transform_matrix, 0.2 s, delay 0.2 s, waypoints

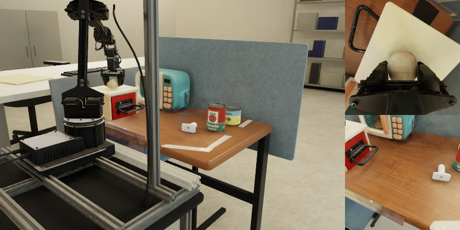R 271 240 120, 0 1 -100, -49 87 1, 43. Camera -376 -651 321, 71 65 -29, 68 -74 0
matrix: -0.870 -0.494 0.002 0.271 -0.494 0.870 0.011 0.240 -0.007 0.008 -1.000 0.120; gripper: 0.043

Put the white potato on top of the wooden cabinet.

matrix: -0.870 -0.494 0.001 0.271 -0.494 0.870 0.007 0.242 -0.005 0.005 -1.000 0.122; gripper: 0.049
